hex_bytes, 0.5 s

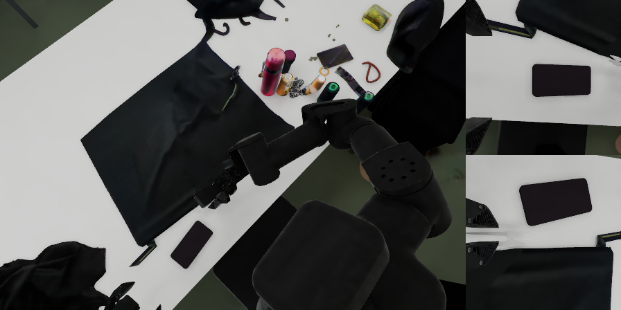R -86 930 77, -38 87 -32, -63 0 77, 19. L -259 863 -208, 25 91 34, 80 0 -60, 100. Camera 994, 0 97 26, 100 0 0

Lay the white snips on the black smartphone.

AC26459958847FF727FFF80080080080080080012C
